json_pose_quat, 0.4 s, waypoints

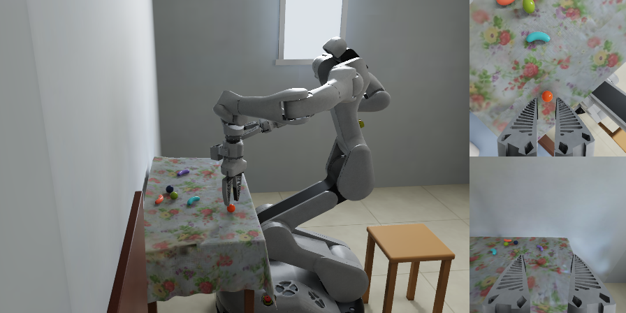R 358 -258 172, 93 0 -36, 1 -100 1, 119. L 429 192 53, 2 -2 -100, -68 -73 0, 47. Camera 573 1787 811, -9 -93 -34, -100 10 0
{"right": {"position": [0.358, -0.258, 0.172], "rotation": [0.003, 0.823, 0.008, 0.568], "gripper": 0.119}, "left": {"position": [0.429, 0.192, 0.053], "rotation": [0.007, 0.931, -0.366, 0.011], "gripper": 0.047}}

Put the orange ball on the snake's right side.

{"left": {"position": [0.430, 0.190, 0.053], "rotation": [0.002, 0.926, -0.378, -0.001], "gripper": 0.048}}
